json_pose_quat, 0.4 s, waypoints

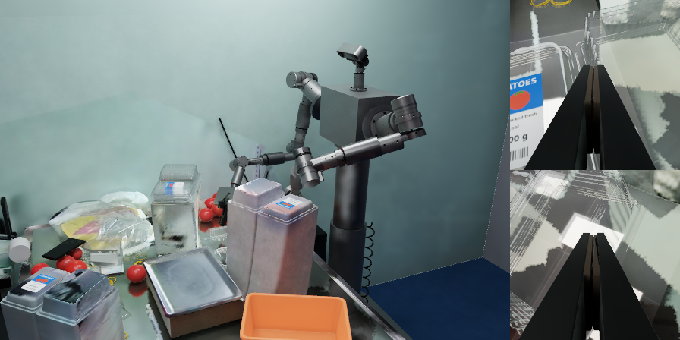R 491 -132 66, 48 50 -72, 48 -84 -26, 0. L 481 -14 59, 78 -11 -62, -19 -98 -7, 0. Camera 976 1617 969, -32 -88 -34, -94 34 0
{"right": {"position": [0.491, -0.132, 0.066], "rotation": [0.210, -0.906, -0.194, -0.311], "gripper": 0.000}, "left": {"position": [0.481, -0.014, 0.059], "rotation": [0.010, 0.895, -0.101, 0.435], "gripper": 0.000}}

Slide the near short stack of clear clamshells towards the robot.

{"right": {"position": [0.489, -0.138, 0.078], "rotation": [0.217, -0.906, -0.200, -0.305]}, "left": {"position": [0.476, -0.009, 0.071], "rotation": [0.007, 0.897, -0.094, 0.432]}}
